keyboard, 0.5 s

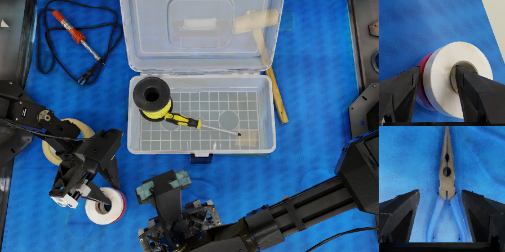R -25 641 -63, -11 97 22, 93 1 38, 40. L -164 609 -14, 44 68 -59, -36 -47 -81, 29. Camera 678, 0 98 20, 100 0 0

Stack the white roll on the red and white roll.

R> f14 w1 L> f10 x29
